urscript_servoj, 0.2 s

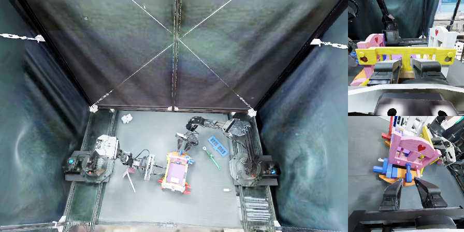R joints -39 30 14 61 76 -163, 96 -53 58, -76 39 -53, 17 89 41, 30. L joints 2 28 58 12 -87 -1, -31 37 96, -18 -98 1, -98 18 0, 15. Camera -262 9 1215, 47 -1 -88, 2 -100 2
servoj([-0.6771, 0.5190, 0.2401, 1.0570, 1.3224, -2.8393]) # right
rq_move(130) # right
servoj([0.0311, 0.4817, 1.0127, 0.2034, -1.5114, -0.0097]) # left
rq_move(191) # left

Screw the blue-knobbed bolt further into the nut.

servoj([-0.6722, 0.5154, 0.2410, 1.0555, 1.3236, -2.8393]) # right
rq_move(125) # right
servoj([0.0294, 0.4768, 1.0178, 0.1962, -1.4990, -0.0120]) # left
rq_move(255) # left
